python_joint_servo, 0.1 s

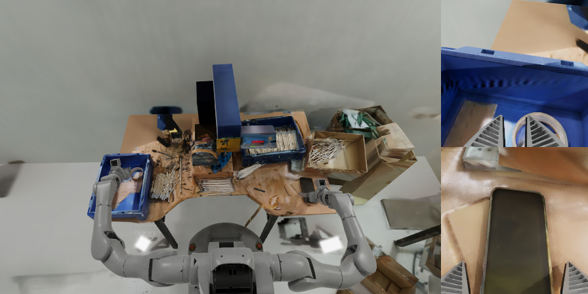R joints -85 -69 11 -96 71 -59 -2, 483 -521 17, 47 0 -88, 1 -100 0, 110. L joints 55 66 5 -78 -68 53 4, 627 606 115, 66 13 -74, 20 -98 0, 25. Camera -131 34 1445, 56 -1 -83, -2 -100 0
right.servo_j([-1.485, -1.206, 0.187, -1.668, 1.237, -1.032, -0.028])
right.gripper.move(0.110)
left.servo_j([0.965, 1.152, 0.081, -1.365, -1.186, 0.932, 0.074])
left.gripper.move(0.025)

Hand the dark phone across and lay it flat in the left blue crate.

right.servo_j([-1.484, -1.200, 0.191, -1.665, 1.235, -1.029, -0.030])
left.servo_j([0.965, 1.157, 0.075, -1.371, -1.194, 0.943, 0.078])
left.gripper.move(0.026)
